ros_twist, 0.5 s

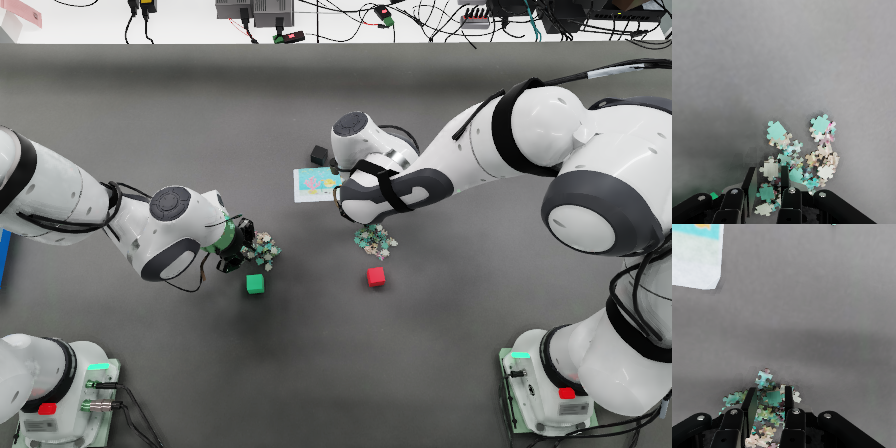R 356 -144 34, -13 -19 -97, 22 -96 15, 27. L 273 162 33, 8 -21 -97, 88 -45 17, 25. Camera -80 -29 1024, 40 -3 -92, -3 -100 2

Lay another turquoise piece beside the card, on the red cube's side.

right_twist: {linear: {x: -0.001, y: -0.001, z: 0.000}, angular: {x: 0.00, y: 0.00, z: 0.00}}
right_gripper: {position: 0.028}
left_twist: {linear: {x: -0.001, y: 0.001, z: 0.000}, angular: {x: 0.00, y: 0.00, z: 0.00}}
left_gripper: {position: 0.024}
